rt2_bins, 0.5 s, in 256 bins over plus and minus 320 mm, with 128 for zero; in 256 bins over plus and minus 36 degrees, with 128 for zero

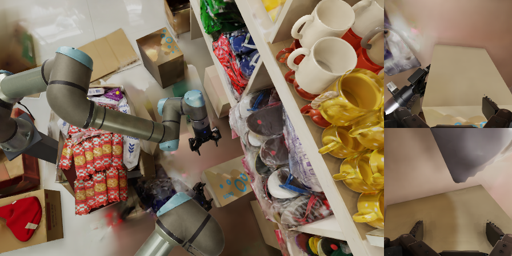R 547 -232 -335, 65 10 -75, 21 93 30, 88. L 642 -89 -81, -12 -52 -85, 98 -22 0, 88. Camera 412 -260 1087, 19 25 -95, 78 -62 0

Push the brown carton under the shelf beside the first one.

0 136 131 126 128 128 113 0 128 128 128 128 128 128 0
